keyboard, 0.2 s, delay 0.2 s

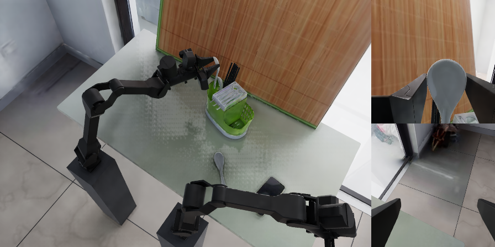R 443 932 182, 73 67 -13, -18 0 -98, 86. L 111 895 810, 93 -15 33, 31 -13 -94, 34. Camera 1183, 0 86 52, 100 0 0

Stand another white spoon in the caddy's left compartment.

L> f33 w1 x5
